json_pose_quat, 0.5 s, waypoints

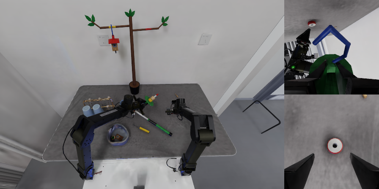R 424 -321 63, 56 4 -83, 3 -100 -3, 72. L 414 -82 205, 47 -81 -36, 88 41 24, 16. Camera -125 -22 880, 68 -3 -73, -4 -100 1
{"right": {"position": [0.424, -0.321, 0.063], "rotation": [0.017, -0.956, -0.011, -0.291], "gripper": 0.072}, "left": {"position": [0.414, -0.082, 0.205], "rotation": [0.523, 0.498, 0.656, -0.217], "gripper": 0.016}}

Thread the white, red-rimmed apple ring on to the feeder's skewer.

{"right": {"position": [0.427, -0.326, 0.055], "rotation": [0.001, -0.956, -0.004, -0.293], "gripper": 0.074}, "left": {"rotation": [0.523, 0.499, 0.656, -0.218], "gripper": 0.000}}
